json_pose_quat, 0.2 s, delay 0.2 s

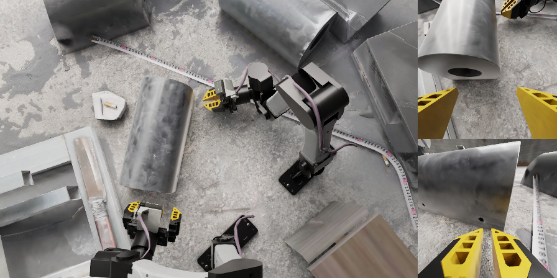R 360 -80 48, 56 81 -18, 82 -57 -2, 11. L 225 237 120, 43 -58 -69, -81 -59 -1, 89. Camera 182 81 981, 10 -9 -99, -69 -72 0
{"right": {"position": [0.360, -0.080, 0.048], "rotation": [0.304, -0.684, -0.351, -0.563], "gripper": 0.011}, "left": {"position": [0.225, 0.237, 0.120], "rotation": [0.174, 0.820, -0.418, 0.351], "gripper": 0.089}}

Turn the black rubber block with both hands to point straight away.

{"right": {"rotation": [0.304, -0.684, -0.351, -0.562], "gripper": 0.010}, "left": {"position": [0.225, 0.229, 0.100], "rotation": [0.192, 0.808, -0.423, 0.362], "gripper": 0.088}}
